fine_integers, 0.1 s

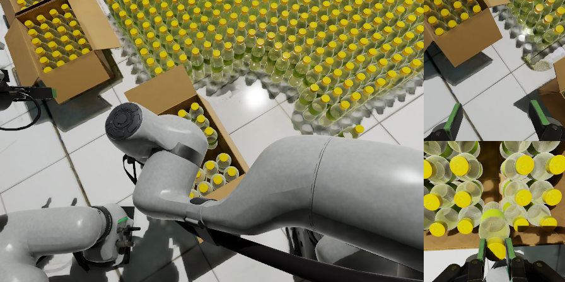R 191 110 248, -1 -2 -100, -87 -49 2, 30. L 349 446 403, 48 1 -88, 1 -100 0, 91. Camera 59 -45 929, 28 4 -96, 1 -100 -4
19138,10994,24783,26979,-15728,-8,2952,34873,44557,40266,-30382,-167,-7815,9080

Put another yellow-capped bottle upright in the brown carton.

18989,11344,21299,27174,-15847,38,0,34874,44554,40268,-30382,-166,-7816,9080
